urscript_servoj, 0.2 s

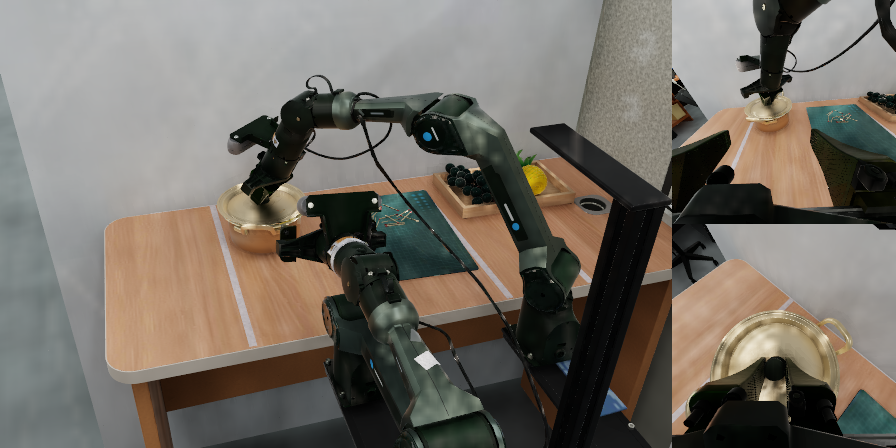R joints 42 126 -107 -2 48 1, 406 220 93, 35 33 -88, 68 -73 0, 22. L joints 1 1 -1 6 21 -1, 176 167 149, 96 8 -26, 5 -99 -11, 100. Camera -690 379 734, 81 -23 -54, -27 -96 0
servoj([0.7329, 2.2002, -1.8604, -0.0289, 0.8318, 0.0165]) # right
rq_move(199) # right
servoj([0.0111, 0.0177, -0.0149, 0.1085, 0.3603, -0.0212]) # left
rq_move(0) # left

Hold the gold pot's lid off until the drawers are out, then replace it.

servoj([0.7332, 2.1968, -1.8779, -0.0271, 0.8616, 0.0153]) # right
rq_move(222) # right
